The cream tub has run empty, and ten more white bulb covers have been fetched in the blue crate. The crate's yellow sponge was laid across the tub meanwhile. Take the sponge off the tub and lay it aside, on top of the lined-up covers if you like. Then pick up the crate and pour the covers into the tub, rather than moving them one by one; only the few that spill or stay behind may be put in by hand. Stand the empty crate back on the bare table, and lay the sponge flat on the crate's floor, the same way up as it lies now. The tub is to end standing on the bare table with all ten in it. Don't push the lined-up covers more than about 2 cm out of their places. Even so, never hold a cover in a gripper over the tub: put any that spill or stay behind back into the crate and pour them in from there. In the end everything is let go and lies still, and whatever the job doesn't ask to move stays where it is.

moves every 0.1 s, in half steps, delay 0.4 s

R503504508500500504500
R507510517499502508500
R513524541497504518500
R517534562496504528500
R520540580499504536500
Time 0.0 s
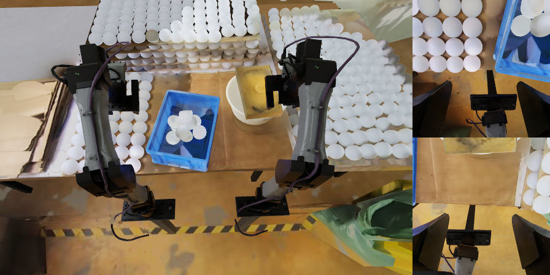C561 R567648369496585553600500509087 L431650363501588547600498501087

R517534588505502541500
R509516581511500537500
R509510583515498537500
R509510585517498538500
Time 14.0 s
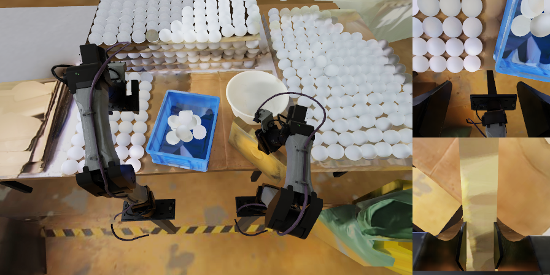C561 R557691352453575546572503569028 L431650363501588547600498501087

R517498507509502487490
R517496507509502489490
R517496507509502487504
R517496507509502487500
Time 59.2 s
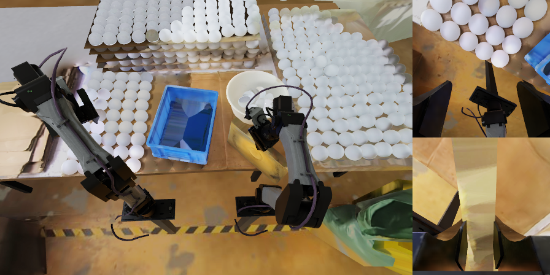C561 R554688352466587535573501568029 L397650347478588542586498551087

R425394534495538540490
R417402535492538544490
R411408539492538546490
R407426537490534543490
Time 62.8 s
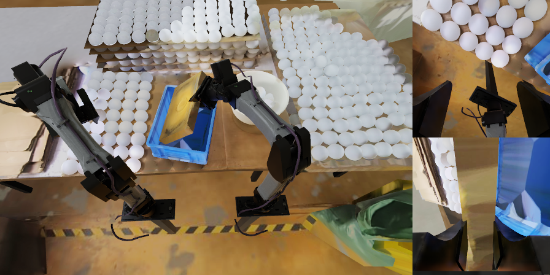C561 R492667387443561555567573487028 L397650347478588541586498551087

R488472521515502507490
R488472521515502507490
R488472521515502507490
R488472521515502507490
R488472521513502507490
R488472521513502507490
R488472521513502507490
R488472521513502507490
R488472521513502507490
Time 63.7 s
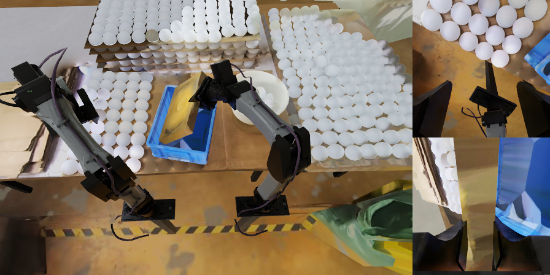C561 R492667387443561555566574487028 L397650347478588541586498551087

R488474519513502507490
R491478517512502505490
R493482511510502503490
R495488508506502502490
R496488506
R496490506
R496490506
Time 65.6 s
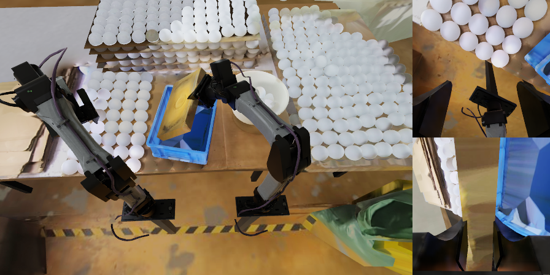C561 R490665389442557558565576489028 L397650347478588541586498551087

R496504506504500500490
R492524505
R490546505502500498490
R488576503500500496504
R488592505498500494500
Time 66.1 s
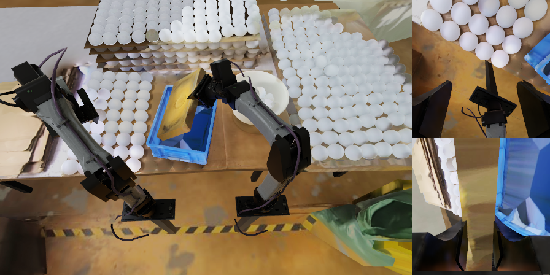C561 R490664390442557559564576490028 L397650347478588541586498551087

R485598509500502494490
R483596511
R487568511
R487564513
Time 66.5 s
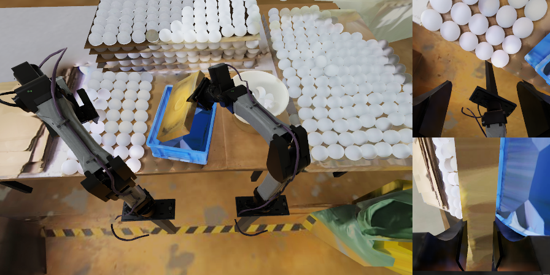C561 R489671389443557559565575490028 L397650347478588541586498551087

R485564515506502504490
R487552513506502504490
R489558507
R490556505504500498490
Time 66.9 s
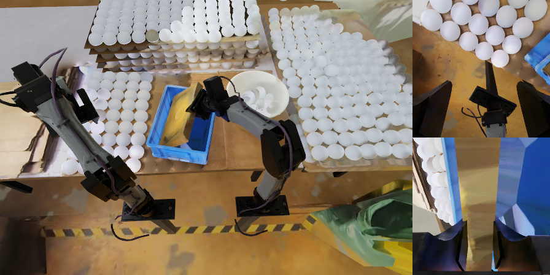C561 R487686389445560557568573489028 L397650347478588541586498551087

R492550505503500492514
R496552504501500486510
R502550502498500476522
R506558498495500465515
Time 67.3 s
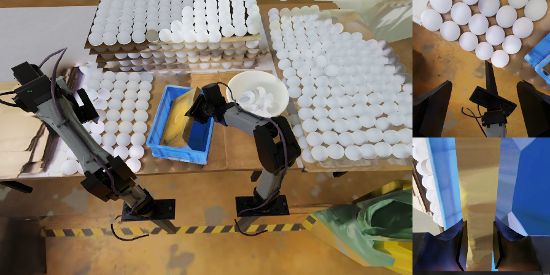C561 R485695390444559558567573489028 L397650347478588541586498551087

R506570497492500455529
R511580491488500447519
R515588485484500445524
R520596482482500444513
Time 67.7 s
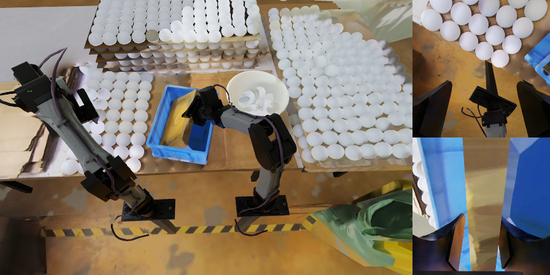C561 R483699391446560559569572490048 L397650347478588541586498551087

R522592478484498451510
R524586478485498457500
R526568478487498463500
R528556482491496467500
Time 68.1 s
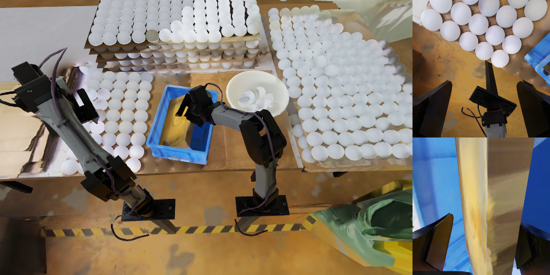C561 R479704394456567560579561490080 L397650347478588541586498551087

R536540481490496471500
R542534479490496471500
R552520478490496471500
R560510475490496469500
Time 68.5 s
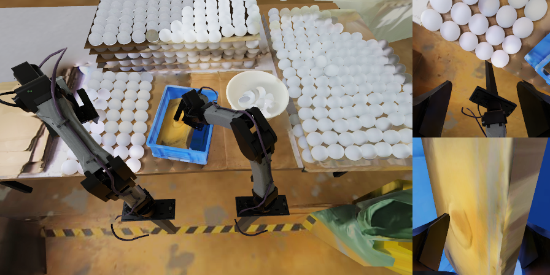C561 R478712393466575557586549486086 L397650347478588541586498551087

R566490473490496469500
R572468474490498471500
R579440468490498473500
R583416467492498475500
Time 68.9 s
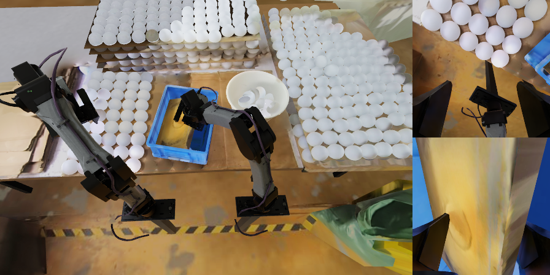C561 R479713393468576557587547487086 L397650347478588541586498551087

R583390463494498479500
R580378454495498484500
R583374439493498483500
R592384425490498481500
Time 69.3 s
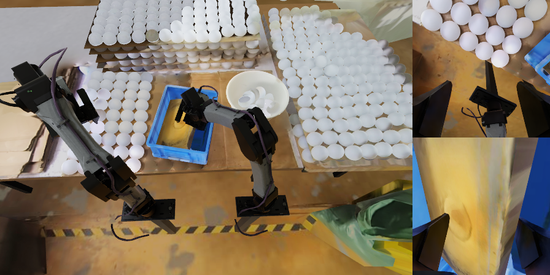C561 R482710391471579554590542487086 L397650347478588541586498551087

R595402421486498479500
R593418423484500477500
R582448430482500476500
R573472438482498476500
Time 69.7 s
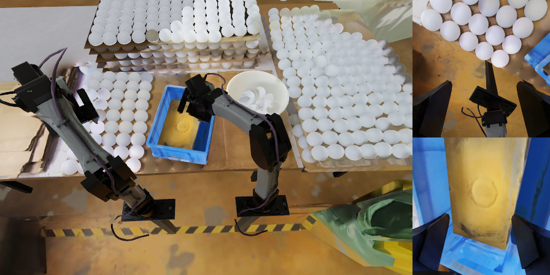C561 R487688389470576558589544489086 L397650347478588541586498551087

R566500449482498476500
R560512459484498479500
R553510466486500481500
R549508468487500483500
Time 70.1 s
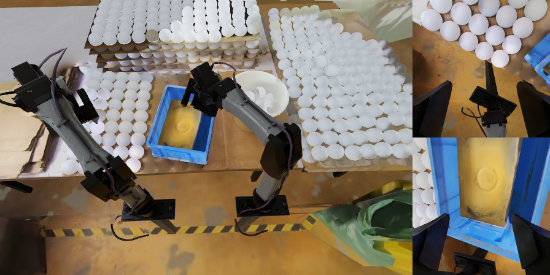C561 R493670383470575559589544489086 L397650347478588541586498551087

R545506470489498483500
R544506472489498485500
R544504474491500485500
R542504473491500485500
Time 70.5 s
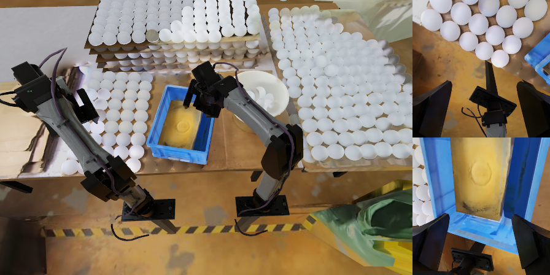C561 R494671381472578556590541488086 L397650347478588541586498551087

R542504471491498485500
R542504473491498485500
R542504473491500485500
R542506471491498485500
R542504471491498485500
R542504473491498485500
R542504471491498485500
R500500500500500500500
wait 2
R513506493496500496500
R515510489495500494500
R517510487493500493500
R517510487493500493500
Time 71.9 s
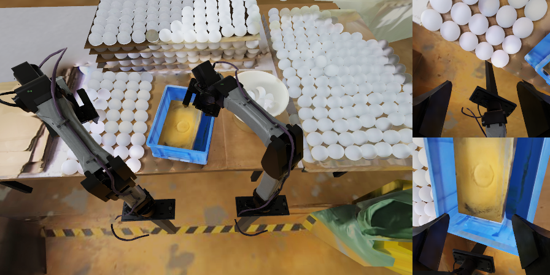C561 R494670382471576558590543489086 L397650347478588541586498551087

R517512487493500493500
R517512489493500491500
R517512489493500491500
R517512487493500493500
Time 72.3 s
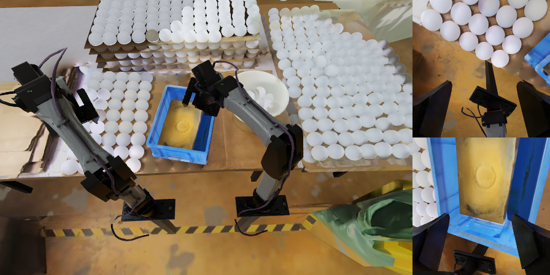C561 R493670383470575559589544489086 L397650347478588541586498551087

R517512487493500493500
R517512487493500491500
R517512487493500491500
R517512487493500491500
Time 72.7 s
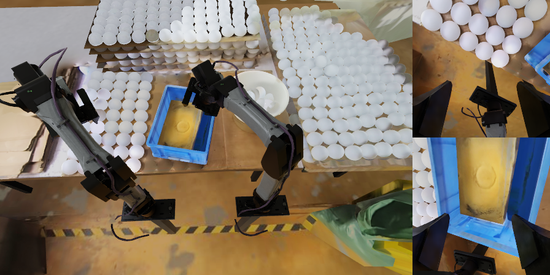C561 R493670383470575559589544489086 L397650347478588541586498551087

R517512487493500493500
R517512487493500493500
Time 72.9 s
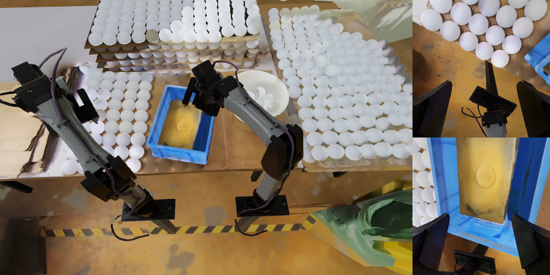C561 R493670383470575559589544489086 L397650347478588541586498551087

done
